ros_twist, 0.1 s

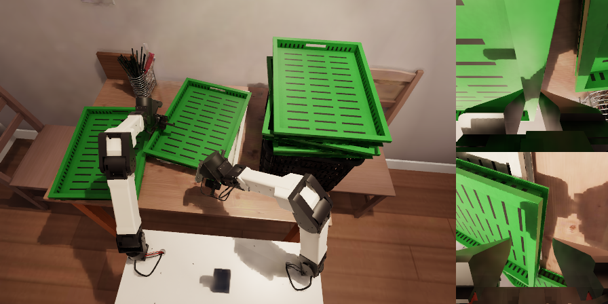R 307 70 112, 53 35 -77, -85 19 -50, 48. L 557 326 79, 62 -14 -77, 22 98 0, 16. Camera -177 -16 1004, 54 3 -84, 8 -100 2

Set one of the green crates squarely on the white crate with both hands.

right_twist: {linear: {x: 0.042, y: 0.026, z: -0.052}, angular: {x: 0.00, y: 0.00, z: 0.00}}
right_gripper: {position: 0.047}
left_twist: {linear: {x: 0.000, y: 0.000, z: 0.000}, angular: {x: 0.00, y: 0.00, z: 0.00}}
left_gripper: {position: 0.000}
